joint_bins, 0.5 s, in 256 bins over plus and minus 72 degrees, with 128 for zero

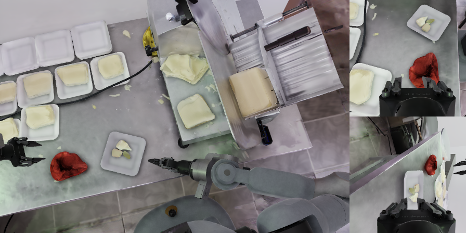R joints -72 37 -17 127 -62 -2 -24, 318 -5 71, 50 69 -53, 31 43 85, 22. L joints -25 -24 82 -75 -33 1 71, 489 338 123, -2 -44 -90, -100 4 0, 48. Camera 145 -21 1202, 26 -10 -96, -38 -93 0

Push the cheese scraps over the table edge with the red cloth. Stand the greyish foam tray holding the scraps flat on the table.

done
